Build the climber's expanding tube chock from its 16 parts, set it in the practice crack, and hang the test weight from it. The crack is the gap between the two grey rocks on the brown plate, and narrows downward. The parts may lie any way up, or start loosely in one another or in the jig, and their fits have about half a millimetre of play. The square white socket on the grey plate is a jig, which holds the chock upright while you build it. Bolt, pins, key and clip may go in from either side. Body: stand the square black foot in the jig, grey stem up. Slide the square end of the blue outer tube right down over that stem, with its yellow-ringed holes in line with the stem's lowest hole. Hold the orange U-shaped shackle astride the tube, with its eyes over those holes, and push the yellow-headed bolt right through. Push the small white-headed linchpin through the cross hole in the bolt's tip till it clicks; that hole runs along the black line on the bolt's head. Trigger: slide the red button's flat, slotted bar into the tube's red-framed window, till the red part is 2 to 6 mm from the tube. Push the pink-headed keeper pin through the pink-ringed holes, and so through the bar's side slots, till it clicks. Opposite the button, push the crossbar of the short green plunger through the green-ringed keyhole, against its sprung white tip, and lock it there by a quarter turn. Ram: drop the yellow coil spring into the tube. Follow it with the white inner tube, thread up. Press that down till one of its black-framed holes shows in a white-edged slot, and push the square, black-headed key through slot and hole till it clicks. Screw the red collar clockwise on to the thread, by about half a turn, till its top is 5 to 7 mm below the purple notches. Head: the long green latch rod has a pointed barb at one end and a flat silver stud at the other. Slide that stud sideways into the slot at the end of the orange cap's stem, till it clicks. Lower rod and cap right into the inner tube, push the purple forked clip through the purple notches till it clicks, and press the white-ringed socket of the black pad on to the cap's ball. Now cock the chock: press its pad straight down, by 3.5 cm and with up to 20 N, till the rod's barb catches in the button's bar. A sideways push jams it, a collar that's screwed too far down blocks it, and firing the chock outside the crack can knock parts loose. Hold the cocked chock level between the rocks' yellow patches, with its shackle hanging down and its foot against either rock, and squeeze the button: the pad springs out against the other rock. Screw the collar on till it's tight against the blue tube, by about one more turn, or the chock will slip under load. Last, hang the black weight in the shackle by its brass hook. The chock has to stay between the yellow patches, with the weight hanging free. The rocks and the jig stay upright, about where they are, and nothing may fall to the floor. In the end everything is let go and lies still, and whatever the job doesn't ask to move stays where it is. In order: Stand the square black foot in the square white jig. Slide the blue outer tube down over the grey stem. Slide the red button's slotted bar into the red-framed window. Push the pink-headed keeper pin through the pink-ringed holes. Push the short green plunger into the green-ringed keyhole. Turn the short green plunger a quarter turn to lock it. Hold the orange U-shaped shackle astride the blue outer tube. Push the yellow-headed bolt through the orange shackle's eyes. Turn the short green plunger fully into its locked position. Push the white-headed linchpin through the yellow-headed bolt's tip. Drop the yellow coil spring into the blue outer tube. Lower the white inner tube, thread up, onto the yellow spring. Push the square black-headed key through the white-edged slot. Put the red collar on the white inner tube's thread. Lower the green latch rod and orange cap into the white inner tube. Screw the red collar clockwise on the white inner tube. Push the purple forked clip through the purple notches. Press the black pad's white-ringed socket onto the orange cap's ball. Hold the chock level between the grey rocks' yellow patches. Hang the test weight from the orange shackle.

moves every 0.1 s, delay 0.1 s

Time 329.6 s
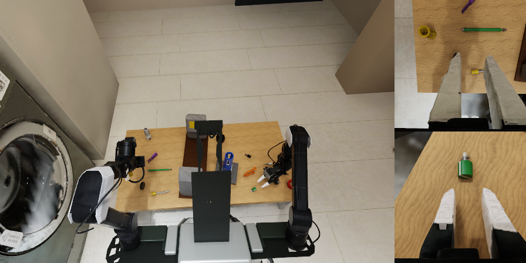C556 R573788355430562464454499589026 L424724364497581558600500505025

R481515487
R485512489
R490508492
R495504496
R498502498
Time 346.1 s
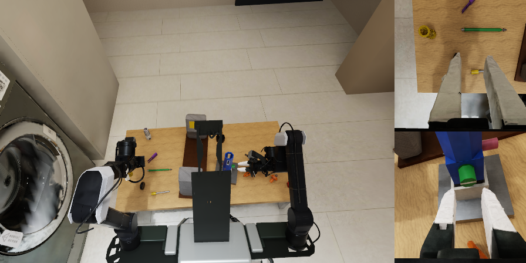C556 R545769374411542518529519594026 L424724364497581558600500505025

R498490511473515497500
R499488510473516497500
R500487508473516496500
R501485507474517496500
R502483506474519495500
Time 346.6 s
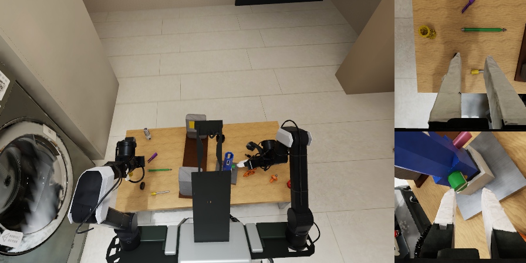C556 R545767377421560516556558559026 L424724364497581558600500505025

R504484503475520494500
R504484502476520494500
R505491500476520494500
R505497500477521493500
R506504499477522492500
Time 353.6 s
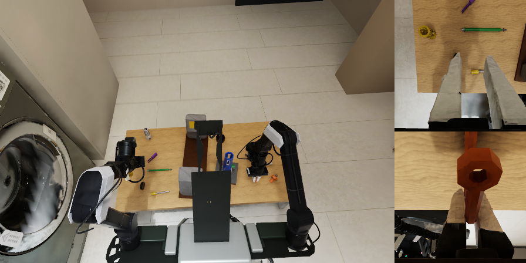C556 R568788360501596471600501506009 L424724364497581558600500505025

R502503504
R502502503
R501502503
R502502503
R502502503
R501501502
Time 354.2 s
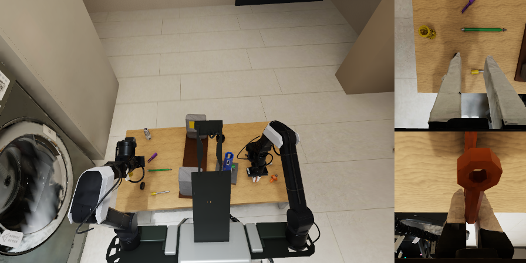C556 R569789361501596472600501506009 L424724364497581558600500505025

hold
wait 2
R500500500500500500514
R500500500500500500513
R500500500500500500510
hold
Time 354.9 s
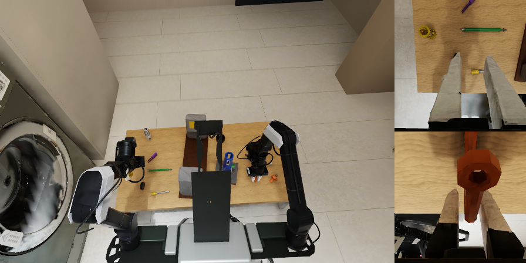C556 R569789361501596472600501506020 L424724364497581558600500505025

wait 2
R500490503
R500480506
R500477507
R499478509
R499487503500497503500
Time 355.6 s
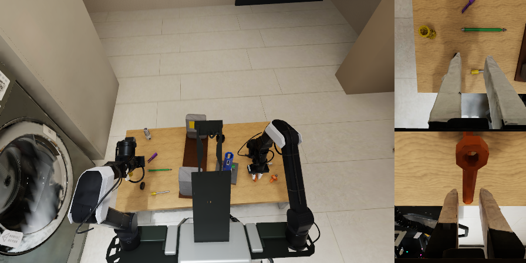C556 R569783363501596472600501506021 L424724364497581558600500505025

R500493500500494506500
R503495496499489511500
R505494495499486514500
R507493495501483517500
R507491494502480520500
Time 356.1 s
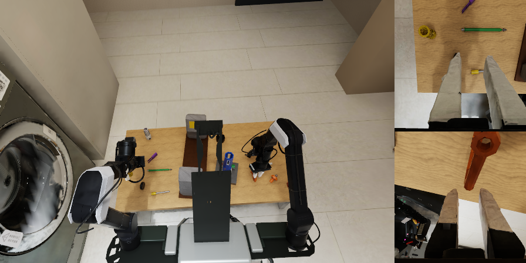C556 R569780363489595470594520527021 L424724364497581558600500505025

R508490494505480521500
R507490495507480522500
R506491496510480521500
R506493497512481520500
R507498498514482519500
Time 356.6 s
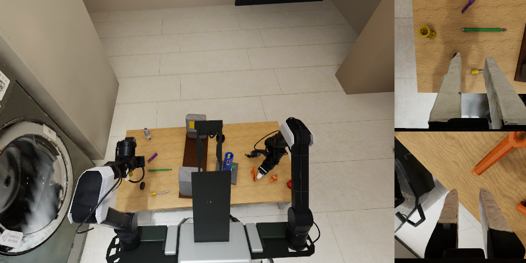C556 R571776361463589472561546565021 L424724364497581558600500505025

R508502499516483519500
R508505499518483517500
R508507497518484516500
R508506497517486514500
R509506498516489511500
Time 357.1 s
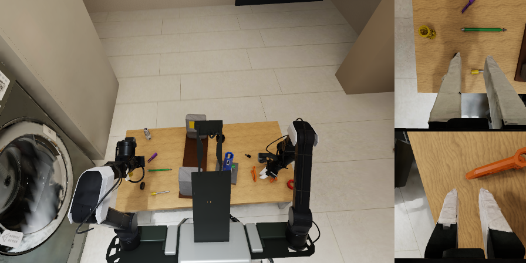C556 R574776363441579484518532593021 L424724364497581558600500505025

R508504499517490509500
R507503498517491509500
R505504497514492507500
R503505497511494505500
R497507497506497503500
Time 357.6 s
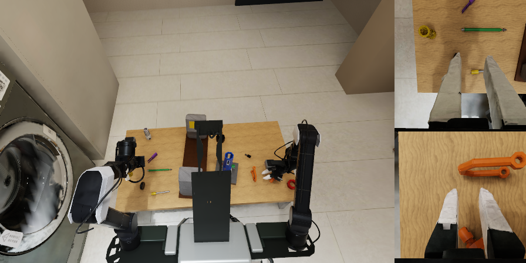C556 R577778364431572495496503600021 L424724364497581558600500505025

R493509497
R493505496
R494501496
R497500497
R497500498
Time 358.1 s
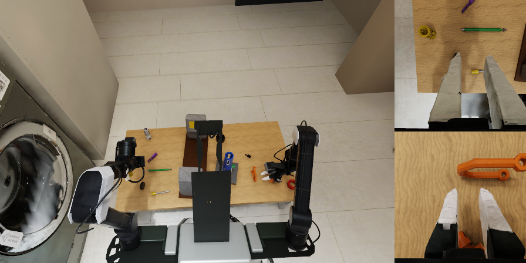C556 R576781363430571498495498600021 L424724364497581558600500505025

R497500498
R497500498
R498499498
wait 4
R494505497
R488511495499501501500
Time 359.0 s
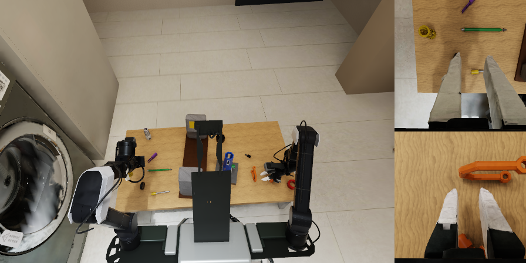C556 R575781363430571497495499600021 L424724364497581558600500505025

R483515493
R481517493
R485513495
R490510497
R496505499
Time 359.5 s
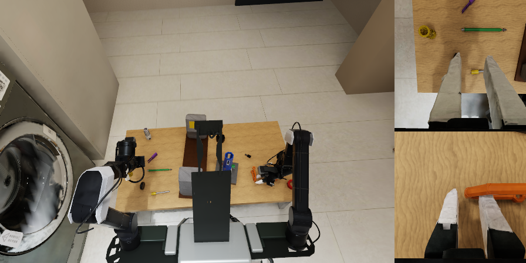C556 R568787361429570497496500600021 L424724364497581558600500505025

R499502500
R500501500500500500479
R500501500500500500479
R500501500500500500491
R500501501500500500492
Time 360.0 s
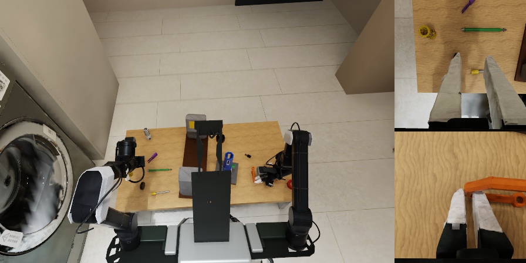C556 R567788361429570497496500600008 L424724364497581558600500505025

R500500501500500500492
hold
R500490500
R500480500
R501476501
R501477502
R501487500
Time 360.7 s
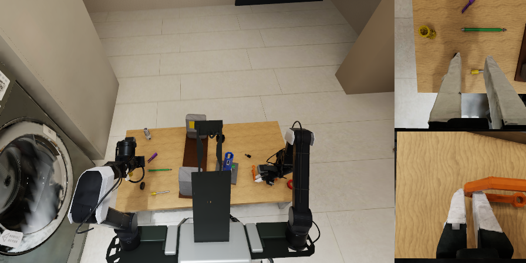C556 R567782360429570496496501600008 L424724364497581558600500505025

R501494501
R501498500
hold
hold
hold
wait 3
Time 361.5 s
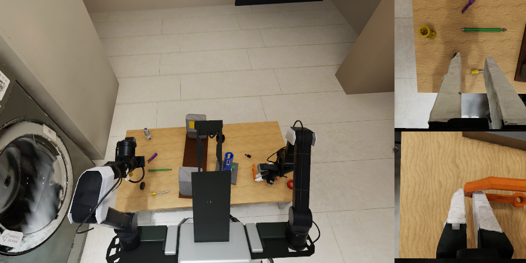C556 R567780361429570496495501600008 L424724364497581558600500505025

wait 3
L500504500498497497500
L501507500497493494500
L500514500494487491500
L501520500492484488500
L501526498489479485500
L501528497488475483500
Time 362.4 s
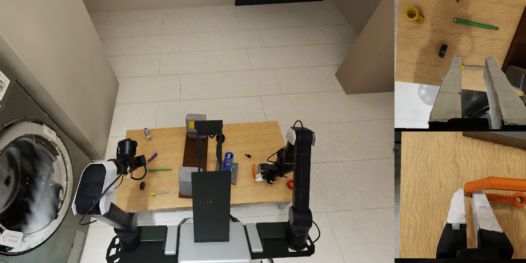C556 R567780360429570496496501600008 L424730364500586551595484526025

L501530496487474484500
L500532496486473485500
L500536495486473486500
L499539493486472487500
L500545488485472487500
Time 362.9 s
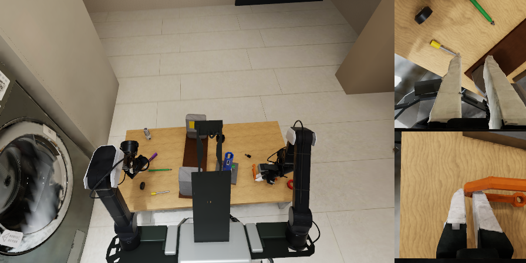C556 R567780360429570496496501600008 L426746362507594533563470572025

L500551483484472488500
L500552478483472489500
L501550474483472490500
L501543473484474491500
L501537473485476492500
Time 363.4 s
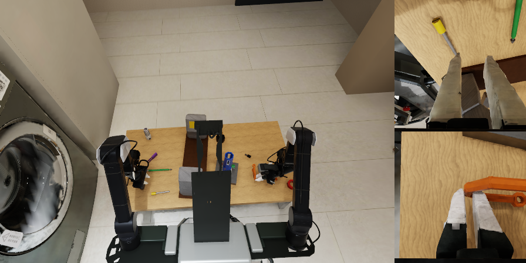C556 R567780361429570496496501600008 L427769355517597515512483598025

L501530477488480495500
L501526479490485496500
L503520487494492497500
L502517493497497499500
L502509498
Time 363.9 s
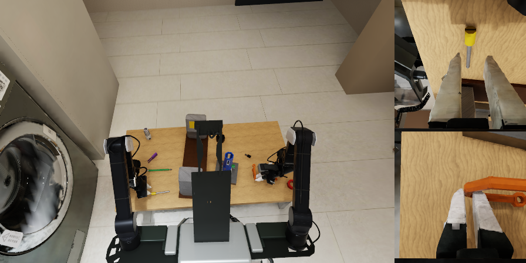C556 R567780361429570496496501600008 L427781347522597505485499599025

L501503498
hold
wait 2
L503509500499501501500
L506517501499501503500
L508524500499502503500
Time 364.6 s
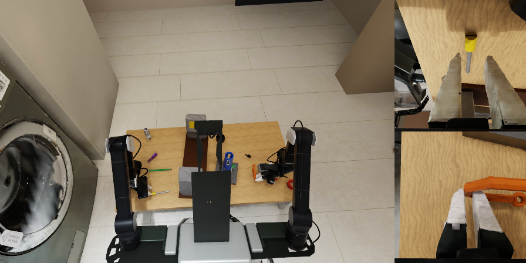C556 R567780361429570496496501600008 L428785347521598504484499599025

L508526502
L505521501
L503515500
L501507501
L501503502
